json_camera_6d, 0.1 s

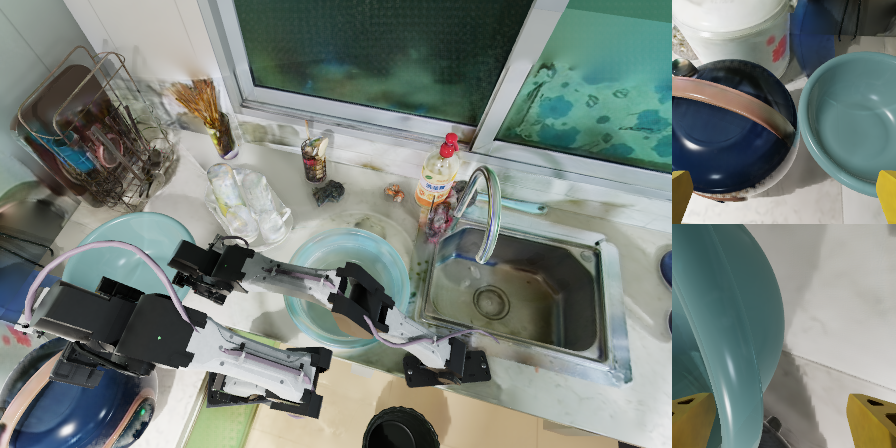R -326 145 900, -55 26 79, 79 48 39, 66. L -388 167 595, -74 18 65, 20 -86 47, 94. Camera 972, -1 -49 -87
{"right": {"position": [-0.326, 0.145, 0.900], "rotation": [0.277, -0.838, 0.471, 0.787, 0.479, 0.388], "gripper": 0.066}, "left": {"position": [-0.388, 0.167, 0.595], "rotation": [-0.642, -0.477, -0.600, 0.198, -0.859, 0.471], "gripper": 0.094}}

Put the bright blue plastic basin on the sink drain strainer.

{"right": {"position": [-0.346, 0.147, 0.909], "rotation": [0.275, -0.839, 0.469, 0.768, 0.486, 0.418], "gripper": 0.067}, "left": {"position": [-0.394, 0.169, 0.572], "rotation": [-0.598, -0.455, -0.660, 0.134, -0.868, 0.478], "gripper": 0.094}}
